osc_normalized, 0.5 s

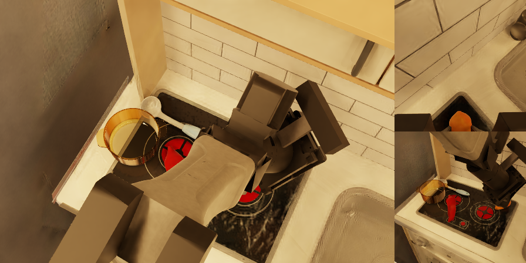R 451 -68 24, 51 -40 -76, -65 -76 -4, 23. Camera 144 -85 803, 36 18 -92, 45 -89 0

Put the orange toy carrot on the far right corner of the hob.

[0.002, -0.003, -0.001, -0.002, 0.010, 0.001, -0.33]
